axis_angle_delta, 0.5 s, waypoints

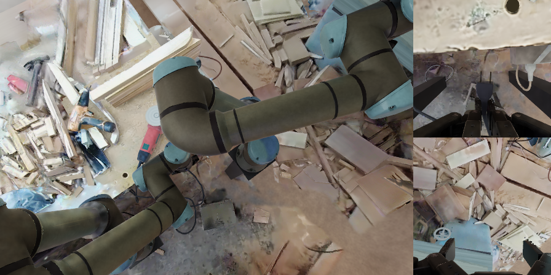R 91 -681 413, 20 -44 -87, 93 38 2, 88. L 131 -33 31, -4 1 -100, -10 -100 0, 10. Camera -12 -43 967, 21 -15 -97, -58 -82 0

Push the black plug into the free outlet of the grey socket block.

right position: -14.3 -0.9 0.0; rotation: 0.00 0.00 -1.00 21.6
left position: -1.9 -12.0 -6.9; rotation: 0.00 -0.07 1.00 2.2; gripper: 0.0
